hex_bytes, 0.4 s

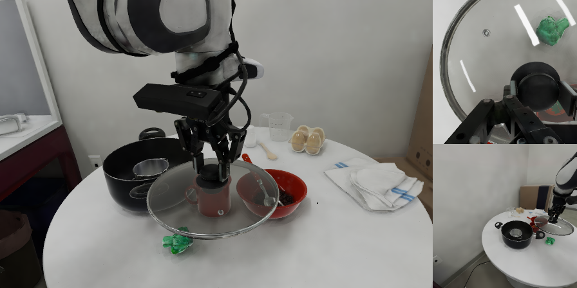R -26 258 445, -2 100 1, -83 -2 55, 45. Camera 429, -3 42 91, 100 6 0

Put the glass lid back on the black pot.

720ADD7D4800800800F00
